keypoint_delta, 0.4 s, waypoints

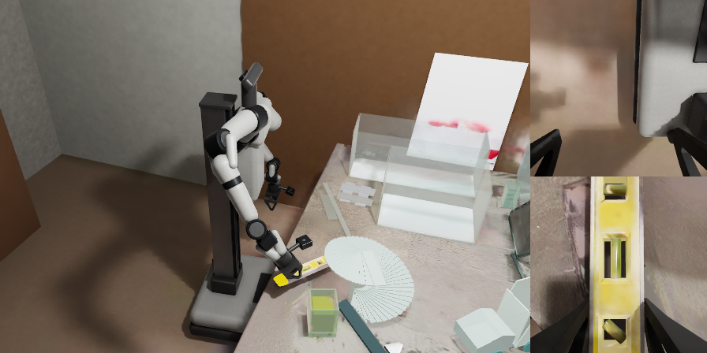R 103 1189 1163, 45 86 25, 49 0 -87, 42. L 43 1527 1983, 1 100 0, -20 0 -98, 89. Base. Camera 1249, 0 56 83, 100 0 0

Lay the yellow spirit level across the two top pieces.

R583499625500501480466502558 L500500500499500495501501504 B500500500
